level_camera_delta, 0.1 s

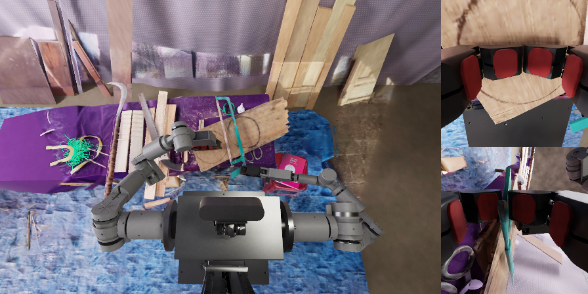R 102 1217 245, -96 21 18, -23 -97 -6, 1. L -60 1262 383, 23 97 10, 97 -22 -3, 0. Camera 1295, 1 96 29, 100 -1 0

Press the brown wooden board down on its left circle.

R500500500500500500499 L500500500
